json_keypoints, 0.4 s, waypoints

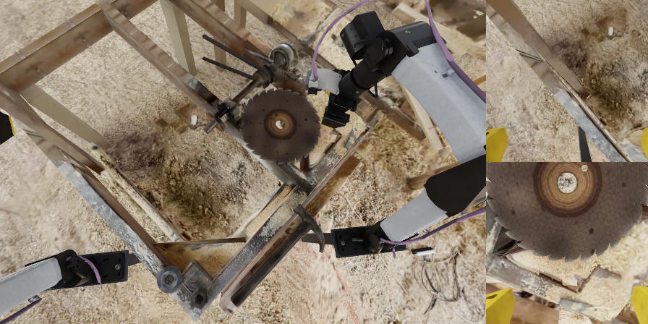R 357 -279 171, 8 16 -98, 94 -34 2, 83. L 282 453 304, 47 3 -88, 2 -100 -2, 94. Camera 55 6 722, 29 -8 -96, -10 -99 5
{"right": {"points": [347.4, -298.1, 288.6, 308.4, -261.5, 169.5, 405.4, -296.3, 171.6]}, "left": {"points": [225.6, 449.3, 409.8, 283.2, 395.4, 302.8, 280.9, 509.7, 305.1]}}

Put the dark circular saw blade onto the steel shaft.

{"right": {"points": [377.1, -246.3, 257.7, 319.6, -232.1, 142.5, 417.0, -229.5, 135.6]}}
